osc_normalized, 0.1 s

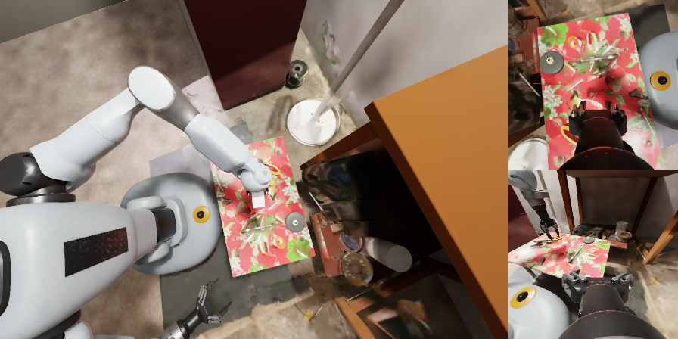R 300 -317 135, 78 23 -59, 29 -96 0, 102. L 520 34 75, -1 -19 -98, -99 14 -2, 57. Camera 504 40 888, 4 14 -99, 97 -23 0

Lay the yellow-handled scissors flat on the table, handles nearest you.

[0.000, 0.000, 0.000, 0.000, 0.000, 0.000, -1.00, 0.020, 0.052, 0.006, 0.005, 0.029, 0.116, -0.14]
